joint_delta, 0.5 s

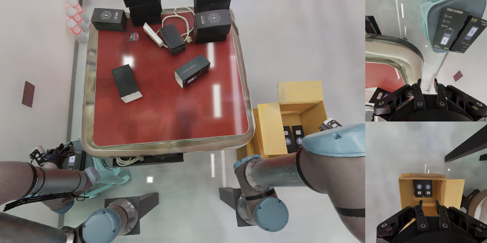R joints 13 -81 134 -146 -78 -74, 276 -663 55, 22 -1 -97, 4 100 0, 40. L joints 121 -61 152 -223 -106 20, 349 578 56, 70 9 -71, -10 99 2, 40. Camera 145 -33 1008, 28 2 -96, -8 -100 -4

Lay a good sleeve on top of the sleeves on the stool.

R501500498502500500499 L066406530573855079501
